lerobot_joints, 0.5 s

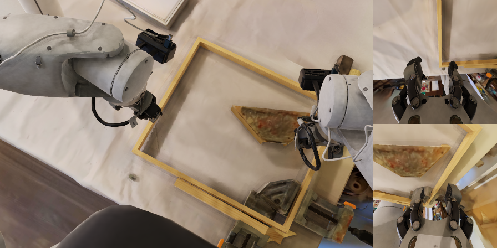R joints 34 -65 -35 -86 31 25 73, 445 -155 82, -1 -5 -100, 41 -91 4, 54. L joints -24 -35 15 -120 -24 57 -69, 342 185 102, 6 -4 -100, -7 -100 4, 62. Camera 192 0 859, 21 11 -97, 47 -88 0
{"right_j1.pos": 34.5, "right_j2.pos": -64.7, "right_j3.pos": -35.5, "right_j4.pos": -86.4, "right_j5.pos": 31.2, "right_j6.pos": 25.4, "right_j7.pos": 73.0, "right_grip.pos": 45, "left_j1.pos": -24.0, "left_j2.pos": -35.3, "left_j3.pos": 14.7, "left_j4.pos": -119.6, "left_j5.pos": -24.4, "left_j6.pos": 56.7, "left_j7.pos": -68.6, "left_grip.pos": 51}

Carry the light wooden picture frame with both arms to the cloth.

{"right_j1.pos": 35.1, "right_j2.pos": -60.0, "right_j3.pos": -36.5, "right_j4.pos": -88.0, "right_j5.pos": 40.0, "right_j6.pos": 45.4, "right_j7.pos": 68.2, "right_grip.pos": 35, "left_j1.pos": -43.5, "left_j2.pos": -42.9, "left_j3.pos": 40.6, "left_j4.pos": -130.8, "left_j5.pos": -67.4, "left_j6.pos": 56.2, "left_j7.pos": -21.6, "left_grip.pos": 35}
